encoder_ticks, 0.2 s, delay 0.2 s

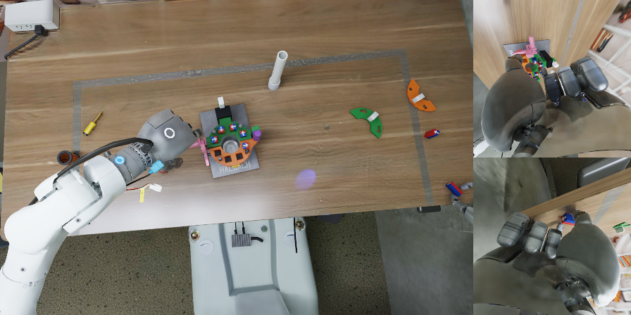R joints -103 -29 38 -91 -16 11 3, 310 -615 14, 44 24 -87, -53 85 -3, 30, tips -56 -140 236, -54 -178 234, -27 -142 136, -6 -143 132, 16 -145 128. L joints 38 54 15 -120 35 -27 -50, 491 134 211, 12 8 -99, 81 -59 5, 48, tips -53 140 228, -52 198 229, -21 153 128, -1 156 123, 20 157 118. Camera 347 29 888, 16 -2 -99, -11 -99 0
876,1720,2484,1014,1869,2168,2080,30,-56,-140,236,-54,-178,234,-27,-142,136,-6,-143,132,16,-145,128,2481,2665,2216,688,2444,1736,1479,48,-53,140,228,-52,198,229,-21,153,128,-1,156,123,20,157,118

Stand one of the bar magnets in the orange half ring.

884,1718,2475,1024,1864,2171,2074,32,-56,-140,236,-54,-178,234,-27,-142,136,-6,-143,132,16,-145,128,2481,2665,2216,688,2444,1736,1479,51,-53,140,228,-51,198,229,-21,153,128,-1,156,123,20,157,118
